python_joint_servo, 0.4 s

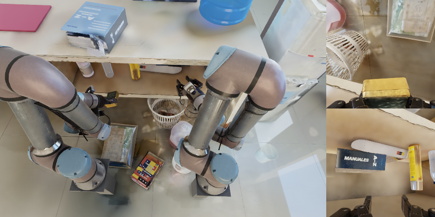R joints 65 -65 158 -256 -39 -12, 460 -146 609, 88 45 -17, -46 89 0, 52. L joints 71 -73 156 -209 -96 -24, 420 269 431, 53 -29 -80, 4 95 -32, 60. Camera -198 -49 1362, 53 0 -85, 3 -100 2
right.servo_j([1.127, -1.143, 2.755, -4.465, -0.674, -0.216])
right.gripper.move(0.052)
left.servo_j([1.231, -1.282, 2.730, -3.654, -1.673, -0.418])
left.gripper.move(0.060)

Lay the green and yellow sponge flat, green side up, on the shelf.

left.servo_j([1.369, -1.194, 2.494, -3.491, -1.547, -0.201])
left.gripper.move(0.022)
